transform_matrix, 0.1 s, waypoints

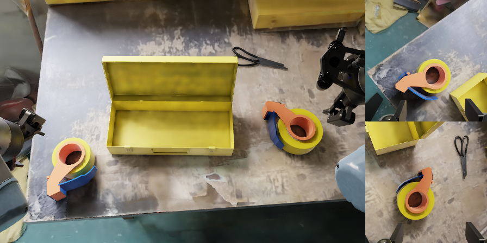R 403 -335 301, 34 0 -94, 84 -46 30, 79. L 386 321 268, 26 1 -97, 75 -63 20, 75. Camera 83 23 957, 42 -4 -91, -13 -99 -1
right matrix: 0.435 0.835 0.337 0.403 0.887 -0.461 -0.002 -0.335 0.154 0.300 -0.942 0.301; gripper: 0.079
left matrix: 0.603 0.754 0.261 0.386 0.780 -0.626 0.006 0.321 0.168 0.200 -0.965 0.268; gripper: 0.075

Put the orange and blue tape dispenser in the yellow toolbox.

right matrix: 0.010 0.967 0.256 0.413 1.000 -0.010 0.001 -0.324 0.003 0.256 -0.967 0.252; gripper: 0.073
left matrix: 0.231 0.963 0.136 0.389 0.972 -0.234 0.007 0.301 0.039 0.131 -0.991 0.190; gripper: 0.070
